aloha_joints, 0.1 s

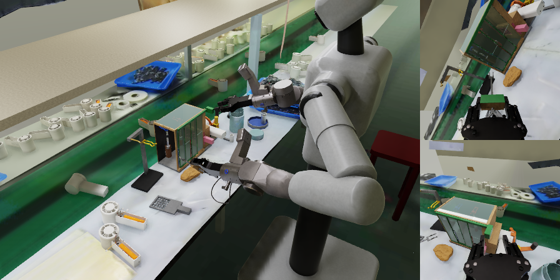R joints 22 21 -62 -124 48 36 -64, 423 34 205, 89 29 -34, 32 -95 1, 40. L joints 78 55 -28 -134 5 5 12, 332 306 129, 89 -22 -39, -45 -50 -74, 50. Camera -187 1022 825, 46 -69 -56, -84 -55 -1
[1.367, 0.965, -0.489, -2.340, 0.094, 0.091, 0.203, 0.71, 0.380, 0.359, -1.085, -2.168, 0.834, 0.636, -1.120, 0.57]

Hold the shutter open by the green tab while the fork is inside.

[1.329, 0.990, -0.782, -2.345, 0.186, 0.130, -0.167, 0.11, 0.324, 0.341, -1.055, -2.189, 0.787, 0.673, -1.079, 0.56]
